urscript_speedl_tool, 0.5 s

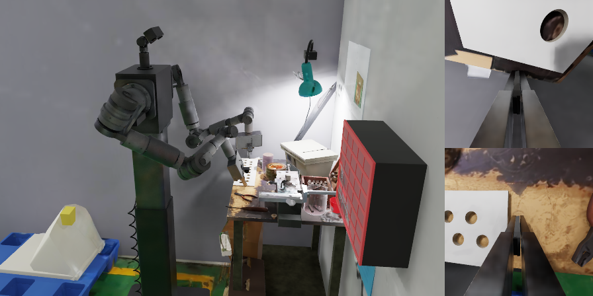R 113 849 1799, 42 91 6, -9 10 -99, 0. L 156 854 2203, 3 97 25, -99 7 -12, 0. Camera 871, 0 34 94, 100 0 0

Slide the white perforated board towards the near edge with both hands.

speedl(in_tool([-0.001, -0.008, 0.004, 0.00, 0.00, 0.00]), a=5) # right
rq_move(255) # right
speedl(in_tool([0.005, 0.002, 0.003, 0.00, 0.00, 0.00]), a=5) # left
rq_move(255) # left
